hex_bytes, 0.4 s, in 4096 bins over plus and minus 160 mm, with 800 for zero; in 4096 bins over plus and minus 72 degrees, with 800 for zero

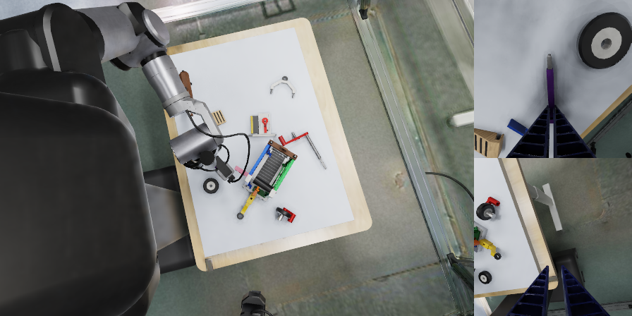R 47 843 -238, 20 96 20, -5 22 -97, 20. L -104 981 169, 0 100 0, -71 -1 -71, 7. Camera 995, 0 99 17, 100 0 0

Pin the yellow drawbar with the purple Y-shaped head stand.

8EE66080D89A7BE89F83F8607534A979C82D754FFF
